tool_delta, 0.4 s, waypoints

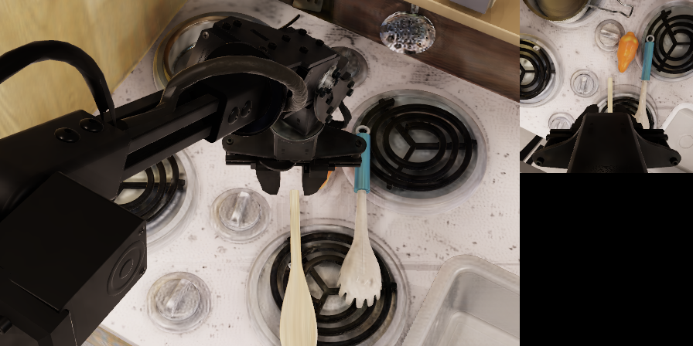R 24 532 337, 0 99 15, 100 1 -2, 20. Camera 632, 0 84 54, 100 0 0

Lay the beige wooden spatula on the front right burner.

done
